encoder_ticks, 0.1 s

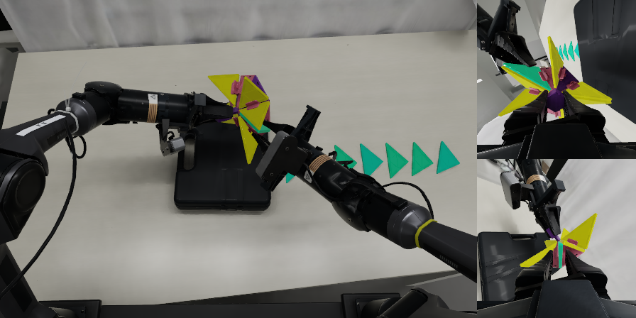R joints 32 81 -31 -12 -25 -32, 323 -76 216, 75 56 -34, 63 -46 62, 22. L joints -15 116 -72 92 -62 57, 377 -2 191, 11 -95 -31, 34 33 -88, 26. Camera -4 2 762, 44 -5 -90, -3 -100 4
2412,2964,1694,1908,1768,1688,22,1879,3368,1230,3091,1339,2692,26

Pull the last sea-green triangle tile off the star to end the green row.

2414,2977,1684,1913,1766,1680,0,1879,3368,1230,3091,1339,2692,0
